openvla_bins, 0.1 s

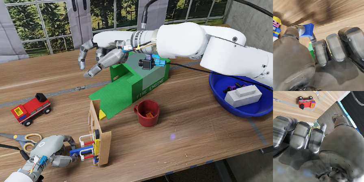R -134 -52 621, -57 73 36, 42 65 -64, 22, tips -55 -145 232, -52 -176 233, -23 -143 136, -2 -144 133, 17 -151 126. L -217 218 851, 37 45 81, -38 -72 58, 8, tips -72 154 215, -73 170 216, -45 148 126, -24 150 123, -4 157 116. Camera 852, 0 -61 -79

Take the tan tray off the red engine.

128 128 128 128 128 128 65 128 128 128 128 128 128 128 128 128 128 128 128 128 128 128 120 120 131 126 122 134 0 128 128 128 128 128 128 128 128 128 128 128 128 128 128 128
